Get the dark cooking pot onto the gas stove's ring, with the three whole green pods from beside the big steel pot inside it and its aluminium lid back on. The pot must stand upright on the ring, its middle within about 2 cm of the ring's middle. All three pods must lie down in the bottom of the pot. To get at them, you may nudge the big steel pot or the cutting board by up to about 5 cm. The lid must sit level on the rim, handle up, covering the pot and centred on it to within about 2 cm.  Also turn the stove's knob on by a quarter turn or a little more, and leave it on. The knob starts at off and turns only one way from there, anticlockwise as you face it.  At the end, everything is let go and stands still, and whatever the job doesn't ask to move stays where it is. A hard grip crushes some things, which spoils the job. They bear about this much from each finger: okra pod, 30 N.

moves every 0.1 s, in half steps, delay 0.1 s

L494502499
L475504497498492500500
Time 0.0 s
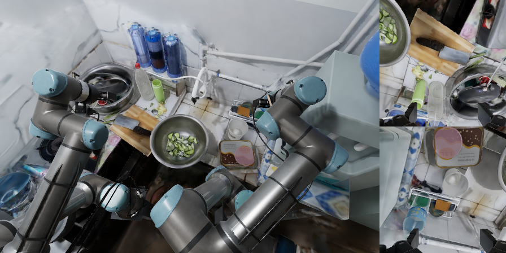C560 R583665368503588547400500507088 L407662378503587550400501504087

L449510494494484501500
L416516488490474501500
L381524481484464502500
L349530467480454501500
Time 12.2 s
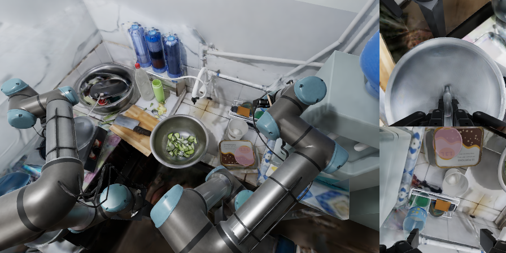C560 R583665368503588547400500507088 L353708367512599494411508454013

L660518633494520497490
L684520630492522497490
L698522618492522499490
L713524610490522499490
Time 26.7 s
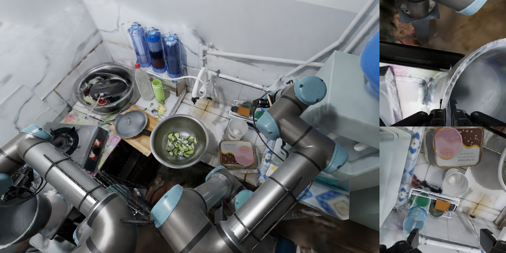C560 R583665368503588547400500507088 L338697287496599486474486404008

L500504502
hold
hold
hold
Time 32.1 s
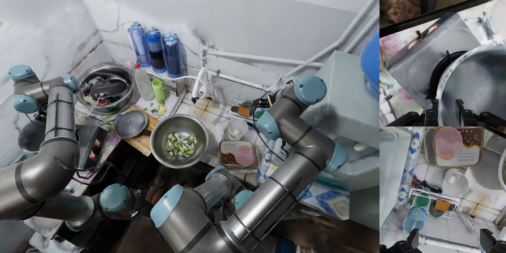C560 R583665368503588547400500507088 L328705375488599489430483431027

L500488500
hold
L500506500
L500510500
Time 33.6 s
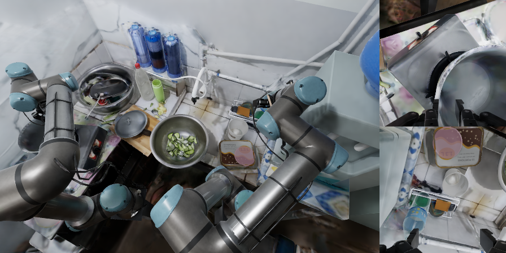C560 R583665368503588547400500507088 L328704375488599489430483430027

L517498508514474502500
L525496509521464503500
L532492510527454503500
L538490511531446502500
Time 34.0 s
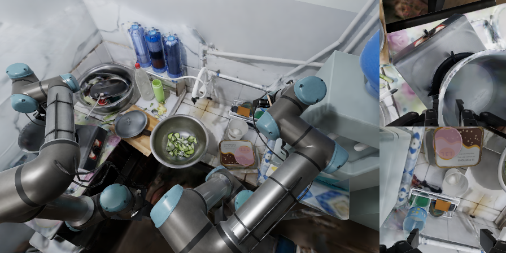C560 R583665368503588547400500507088 L330704376488599493439487422027

L544490513534438502500
L548488514538432499500
L552488514542428497500
L556486513543424493500
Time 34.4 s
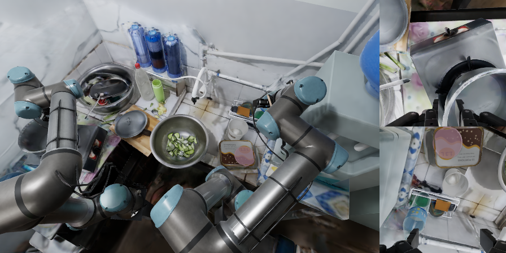C560 R583665368503588547400500507088 L335703378488599504462499408027

L558486513545422490500
L560484511547422486500
L560484509546422482500
L559484507546426480500
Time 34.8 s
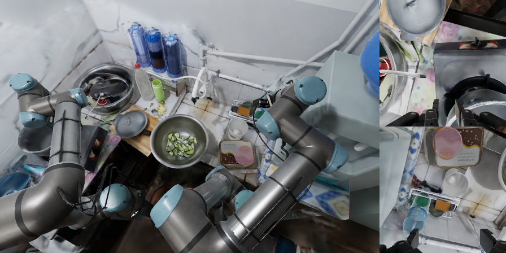C560 R583665368503588547400500507088 L342702380488597519494518402027

L557484505543430476500
L555484503539434477500
L551486502535440475500
L544486500531448476500
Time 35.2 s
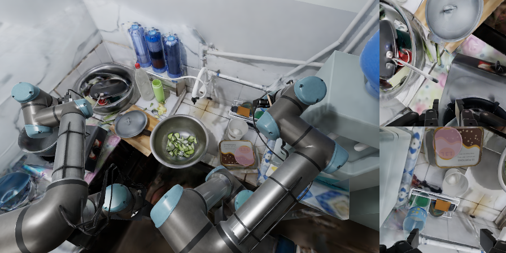C560 R583665368503588547400500507088 L349700380489594532524534409027

L538488499528456478500
L532490498522466483500
L522492499517474488500
L516494498511484493500
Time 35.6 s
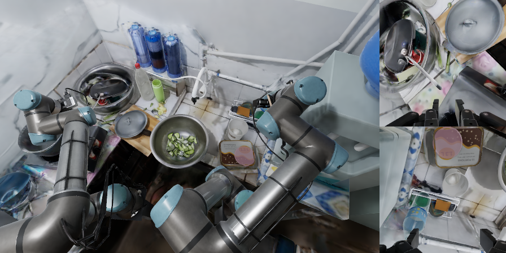C560 R583665368503588547400500507088 L353699380491591540543540419027

L508496499507490495500
L504496498504496498500
L502496498
hold
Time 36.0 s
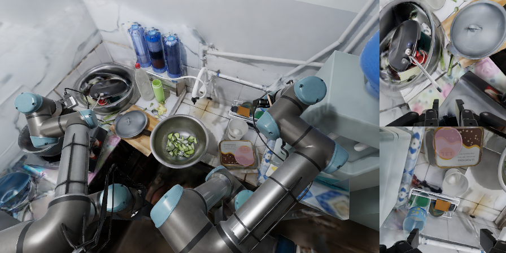C560 R583665368503588547400500507088 L354699381491590542547541422027

hold
hold
hold
hold
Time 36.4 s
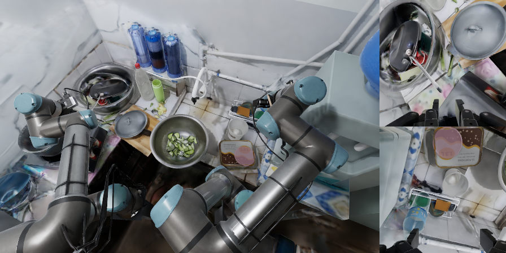C560 R583665368503588547400500507088 L354698380491590543547542422027

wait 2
L501510508
L499530526
L501562554
L505606584
L510646608
L519680619
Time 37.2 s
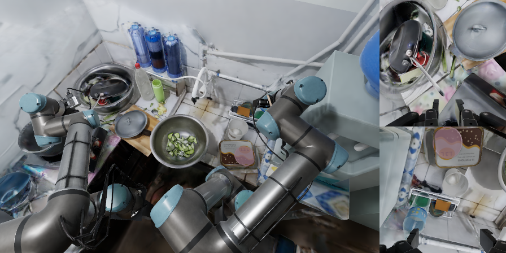C560 R583665368503588547400500507088 L354706387491590543547542422027

L527706620
L538722610
L546726593
L550718574
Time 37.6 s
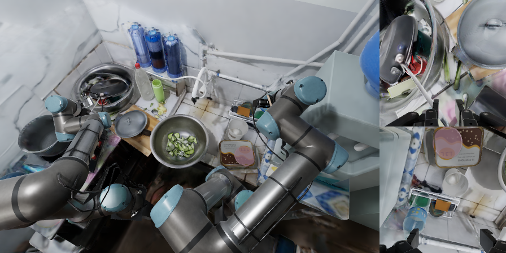C560 R583665368503588547400500507088 L358730402491590543547542422027

L549698552
L545666535
L535626520
L526584511
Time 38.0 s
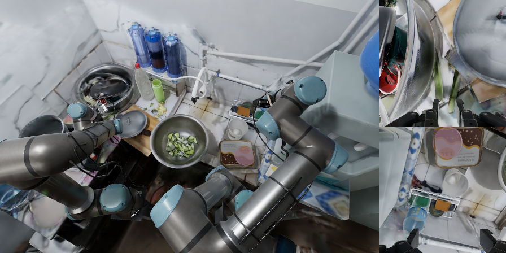C560 R583665368503588547400500507088 L363754408491590543547542422027

L515550504
L508528501
L504516499
L504512499
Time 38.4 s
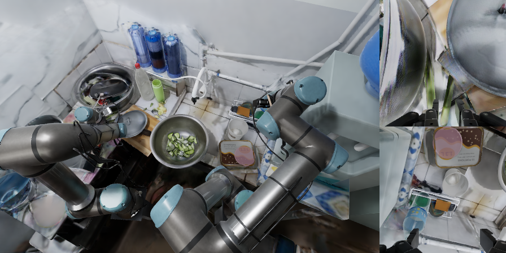C560 R583665368503588547400500507088 L365758409491590543547542422027

L502508500
L502508500
L502504500
hold
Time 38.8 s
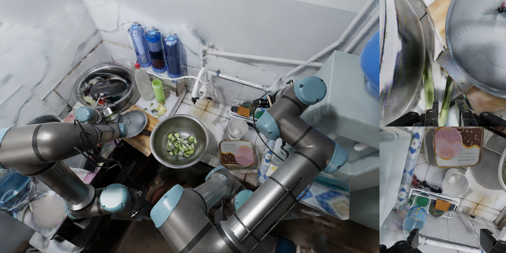C560 R583665368503588547400500507088 L365758409491590543547542422027

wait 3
L496508502
L493516505
L489522507
L487526508
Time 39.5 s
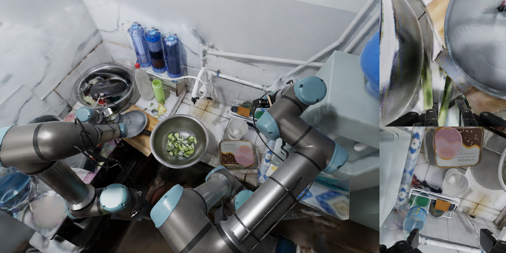C560 R583665368503588547400500507088 L365760409491590542547541422027

L489522507
L491522507
L493520509
L495518511
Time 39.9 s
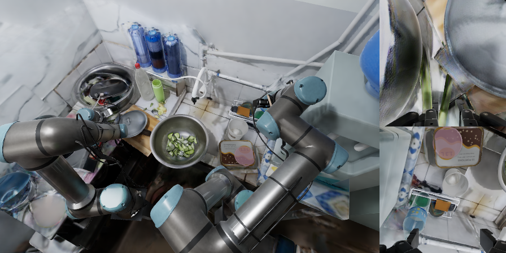C560 R583665368503588547400500507088 L364763410491590542547541422027

L495518511
L497516510
L497516508
L497514508
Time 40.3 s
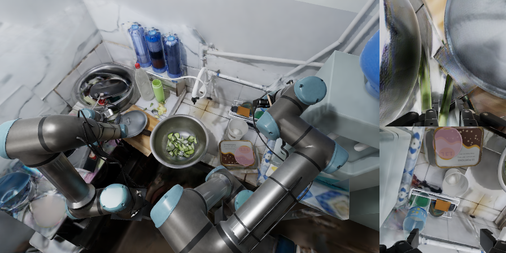C560 R583665368503588547400500507088 L363765411491590542547541422027

L497512506
L497510506
L497506506498490488500
L497504504497478478500
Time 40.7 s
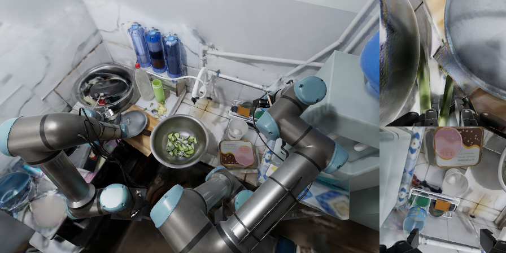C560 R583665368503588547400500507088 L363767411491590542547541422027

L497504504494468469500
L496504502491462463500
L498504502489460461500
L498504502485460460500
